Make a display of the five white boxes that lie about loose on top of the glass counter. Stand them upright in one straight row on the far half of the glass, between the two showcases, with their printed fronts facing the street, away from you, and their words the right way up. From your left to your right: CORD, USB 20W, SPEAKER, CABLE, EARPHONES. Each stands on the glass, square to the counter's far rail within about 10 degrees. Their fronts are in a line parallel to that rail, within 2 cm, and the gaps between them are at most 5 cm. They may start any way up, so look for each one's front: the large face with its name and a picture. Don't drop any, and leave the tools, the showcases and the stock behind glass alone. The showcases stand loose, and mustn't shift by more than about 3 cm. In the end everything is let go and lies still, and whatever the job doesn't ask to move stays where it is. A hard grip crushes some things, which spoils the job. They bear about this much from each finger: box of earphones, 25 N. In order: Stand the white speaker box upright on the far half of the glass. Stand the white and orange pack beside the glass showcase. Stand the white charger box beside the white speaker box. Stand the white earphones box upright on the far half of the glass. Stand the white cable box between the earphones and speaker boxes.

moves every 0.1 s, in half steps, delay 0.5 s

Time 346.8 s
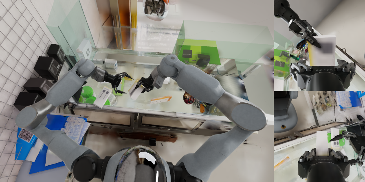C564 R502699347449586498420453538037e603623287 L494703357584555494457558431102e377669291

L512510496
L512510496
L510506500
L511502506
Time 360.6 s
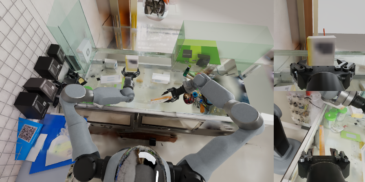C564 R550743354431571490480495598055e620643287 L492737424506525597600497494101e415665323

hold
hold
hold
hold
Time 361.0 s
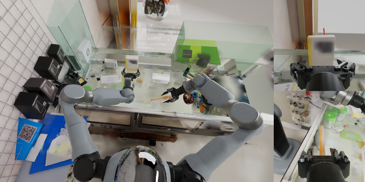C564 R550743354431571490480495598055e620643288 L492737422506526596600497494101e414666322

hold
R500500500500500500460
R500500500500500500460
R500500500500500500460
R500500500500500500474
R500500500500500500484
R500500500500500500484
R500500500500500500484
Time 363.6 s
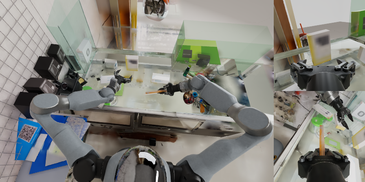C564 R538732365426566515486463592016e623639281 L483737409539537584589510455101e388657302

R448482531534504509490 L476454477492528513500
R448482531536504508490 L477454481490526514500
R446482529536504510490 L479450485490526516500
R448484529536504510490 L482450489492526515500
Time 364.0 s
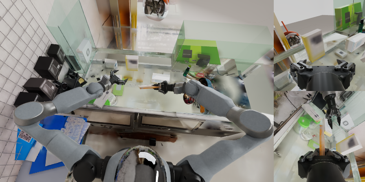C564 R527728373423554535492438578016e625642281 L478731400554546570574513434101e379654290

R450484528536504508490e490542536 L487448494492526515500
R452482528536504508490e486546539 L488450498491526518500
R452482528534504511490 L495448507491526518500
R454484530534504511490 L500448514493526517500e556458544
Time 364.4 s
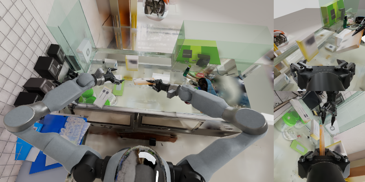C564 R517723381422537550500419559016e624646285 L474723394562557553557514419101e377649284

R460484529534506509490 L510456523493524517500
R465488524532506507490 L515468528492520515500
R474492516523504504490 L512478524496516511500
R480494515517502503490 L510486523497512509500
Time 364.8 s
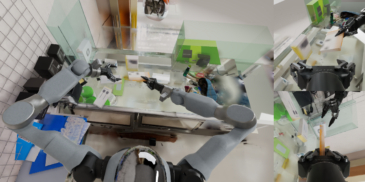C564 R507719387422516560507406534016e621654292 L473713390565568535537513408101e383641287

R482490515517502505490 L509494519497510507500
R484492513515502504490 L515494516497510507500
R487498510511502502490 L508496513497508507500
R491494509511502502490 L510496511499506504500
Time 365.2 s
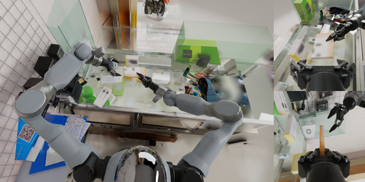C564 R500716392424497565513402511016e615662300 L475705393562576520519510402101e395634296

R493496507509502503490 L506498509500504502500
R495496507506502501490 L505500507499506504500
R493496507506502501490 L509502507499506504500
R493494507509502503490 L511500508499506504500
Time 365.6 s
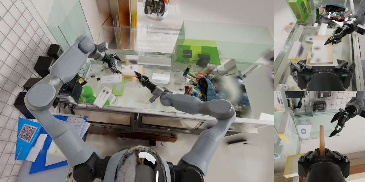C564 R496714394425488565516401500016e611666304 L477703395559580513512507401101e403632303

R493496505507502503490 L505502507
R497498505 L505500505
hold
R503498504
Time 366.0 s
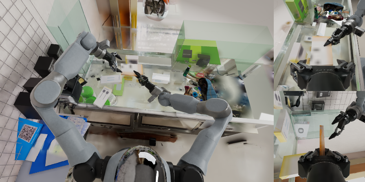C564 R495713395426483565517402494016e609669306 L478703397558581510508507401101e407632306

hold
hold
hold
hold
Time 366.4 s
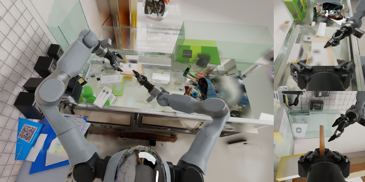C564 R493713395427480565519402491016e607670307 L479702398557582508506506400101e410632308

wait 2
L510518500
L523532502
L530542499
L528536500
L522532500
L518526501
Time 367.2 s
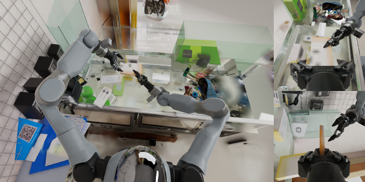C564 R494713396427480565519402491016e607670307 L480703398557582509506506400101e411632308

L512516500
L510510500
L511510502
L510514500
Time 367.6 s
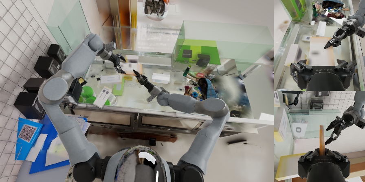C564 R494713396427480565519402491016e607670307 L484710398556582508505506400101e412634310

L508514501
L510512500
L511510502
L508506501
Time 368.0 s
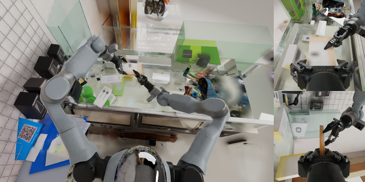C564 R494713396427480565519402491016e607670307 L487713399556582508505506400101e413635311

hold
hold
hold
hold
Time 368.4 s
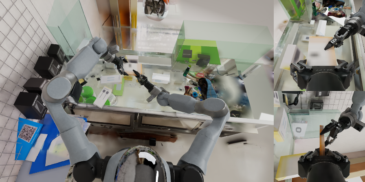C564 R494713396427480565519402491016e607670307 L489716399556582508505506400101e414636312

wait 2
L500500500500502500460
L500500500500502500460
L498500500500500500460
L498502500500500500460
L498502500500500500460
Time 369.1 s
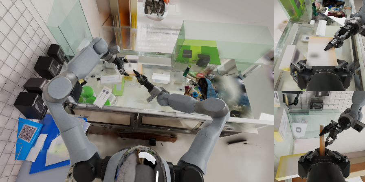C564 R494713396427480565519402491016e607670307 L489717399556582508505506400101e414636312

L498500500500500500460
L500500500
L500502500
L498500500
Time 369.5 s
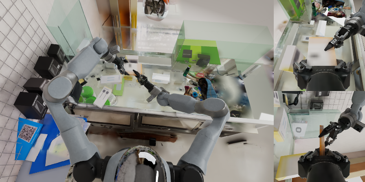C564 R494713396427480565519402491016e607670307 L489717399557582508505506400090e414636312

L500500500
R500500498502500500540 L500500500
R500500498502500500540
R509506492500500498534
R518510483500500498514
R539514467
R552516455
R536514470
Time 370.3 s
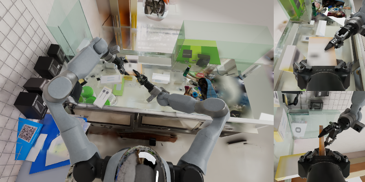C564 R494712396427479565519402490030e608670307 L489717399557582508505506400090e414636312

R536514470
R544514461498500500500
R538516472
R526512488489502496500
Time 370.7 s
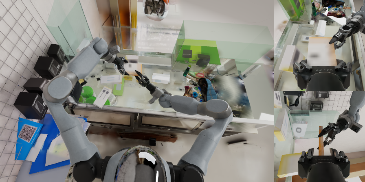C564 R499714391426479565518402490054e611670304 L489717399557582508505506400090e414636312

R530512495481504493500
R536514508472508492500 L491502506505506505490
R529516518468508491500 L483506509509510509490
R526508520468508489500 L472508517516516514490
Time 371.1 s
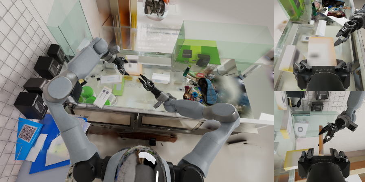C564 R507716385427480565518402491054e617669299 L489717399557582508505506400090e414636312

R527508520470508489500 L465512522521520519490
R525506518472508490500 L464512526524522521490
R525510518472508490500 L464510526524524521490
R525508516472508490500 L462512526522524521490
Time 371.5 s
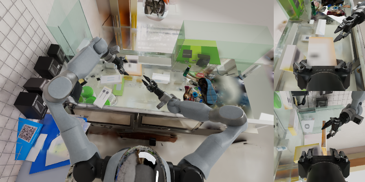C564 R513720386429495570513401506054e622664294 L488717400555583508502509400090e414636312

R525504516474508492500 L462512526522524521490
R525502518476506492500 L462512528524524521490
R525502518476506492500 L462510526522524521490
R523500519476508492500 L461512524520524523490
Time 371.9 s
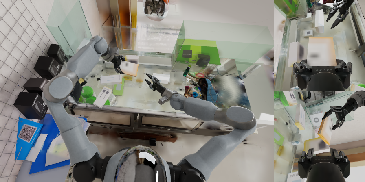C564 R518723391434517573507404528054e623655290 L480719405546588514486523404090e416634312

R523500517476508492500 L462512528522524523490
R523502517476506492500 L462510526520526521490
R525502516476506492500 L461512524518526521490
R525500516478508491500e488488504 L462510528520524523490
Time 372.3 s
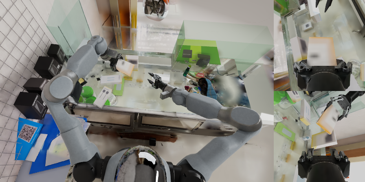C564 R523726393439536571503412547054e623649287 L472721411535591522465535413090e417632311

R525500516478508491500e487488506 L464510528520524523490
R523500515477508494500 L464512528518526523490
R525500514476508492500 L460512529518526523490
R527500514478508491500 L460510531518526521490
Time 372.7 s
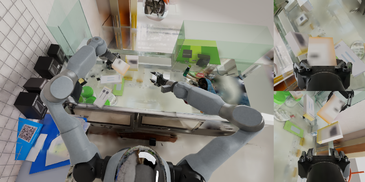C564 R527727395444550566501421561054e621644287 L464723416527592530447540425090e417631310

R527500514478508491500 L462510530518526521490
R527500514476508492500 L458512531518524523490
R527500514476508492500 L460514527516524524490
R529498514477510494500 L460514529516524524490
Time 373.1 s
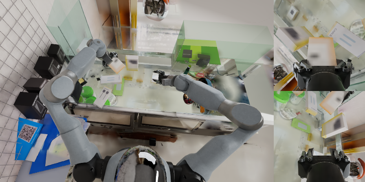C564 R532729398452566557501435576054e617641289 L454724424517590541426539445090e418629310

R528500512476510492500 L458514529516524524490
R530504511476510492500 L458516529514524524490
R530506509476510492500 L458514529514524524490e490514504
R532508509476512492500 L458512531516524524490e488514504
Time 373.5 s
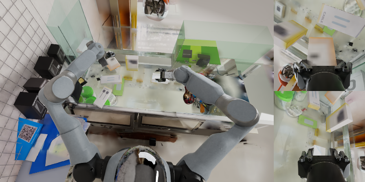C564 R537730399458578547501449586054e612638292 L446725432510586551412531465090e418629310

R528506508476512492500 L462512528514522522490
R519506507485508494500 L476510516508514515490
R517504507491506495500 L483516511506508509490
R516506499489506496500 L489520510505508507490
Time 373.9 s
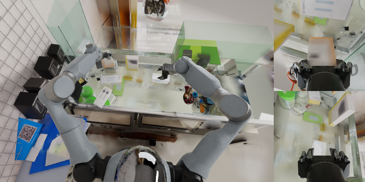C564 R542730400465587534505465594054e605636297 L438727438506581559403517486090e417630310

R514506502489506496500 L487528506503506508490
R512506502491504495500 L489520506503504506490
R511506502493504497500 L494516503
R506504501e499514508 L496516501
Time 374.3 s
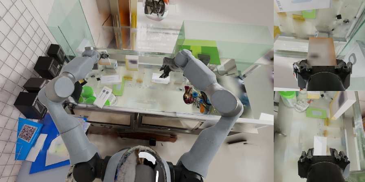C564 R546730401470592524509478597054e598637302 L432728443504576565400505500090e416632311

R506506499496502499500e503514506 L498514500
R504504499 L498514500
R506502501496502499500 L498512500
L498512500
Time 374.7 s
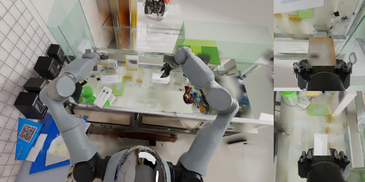C564 R548730401473595519511484598054e595638304 L430732445503574567400501504090e416634312

R502504502 L498510502
R504506499 L498508500
R504506497
R502504498
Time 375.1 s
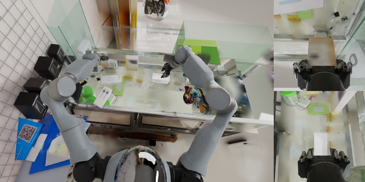C564 R549731401474595517513486598054e595639305 L430735445503574567400501504090e416635313

hold
hold
hold
L500504498
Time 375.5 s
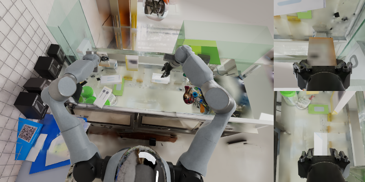C564 R549731401474595516513487598054e594640305 L430736445503574567400501504090e416636313

L500506498498502502490
L498510498
L500510500
L502508500
L502506502
L502508500
